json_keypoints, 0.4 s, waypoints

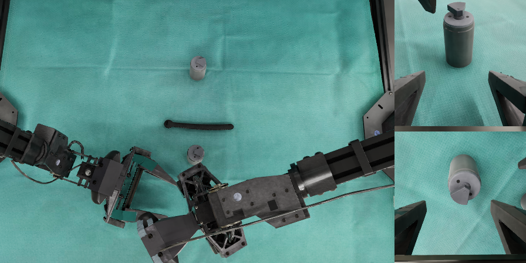R -158 -21 84, -1 5 -100, 87 50 1, 61. L -136 56 38, -31 -92 -24, -95 31 1, 60. Camera -167 30 794, 22 -5 -98, 1 -100 5
{"right": {"points": [-156.7, -27.4, 204.1, -193.7, -41.4, 83.7, -123.3, -1.0, 84.8]}, "left": {"points": [-99.1, 165.9, 67.6, -173.8, 68.0, 38.7, -98.0, 43.0, 37.9]}}

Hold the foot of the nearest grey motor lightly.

{"right": {"points": [-156.9, -19.5, 211.4, -194.2, -30.5, 91.0, -124.7, 9.3, 92.5]}, "left": {"points": [-107.9, 140.5, 65.2, -182.9, 42.8, 36.5, -107.3, 17.4, 36.3]}}
